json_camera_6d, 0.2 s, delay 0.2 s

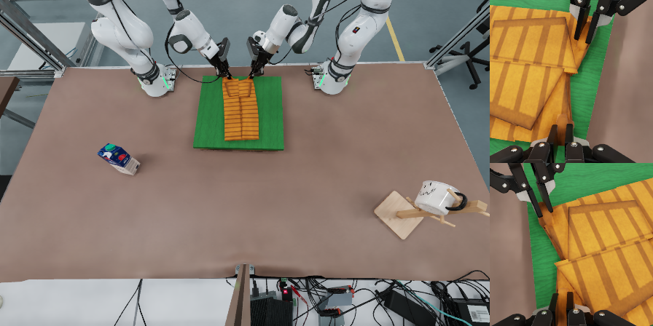R -89 -489 1061, 50 38 78, -19 93 -33, 12. L 38 -492 1060, -44 40 80, -24 -91 33, 12. Camera 932, -2 -34 -94
{"right": {"position": [-0.089, -0.489, 1.061], "rotation": [0.846, -0.016, -0.533, -0.188, 0.926, -0.327], "gripper": 0.012}, "left": {"position": [0.038, -0.492, 1.060], "rotation": [-0.865, 0.045, -0.500, -0.237, -0.915, 0.327], "gripper": 0.012}}

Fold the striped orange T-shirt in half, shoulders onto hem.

{"right": {"position": [-0.089, -0.488, 1.061], "rotation": [0.847, -0.020, -0.531, -0.189, 0.923, -0.336], "gripper": 0.000}, "left": {"position": [0.038, -0.492, 1.062], "rotation": [-0.865, 0.038, -0.501, -0.235, -0.912, 0.335], "gripper": 0.000}}
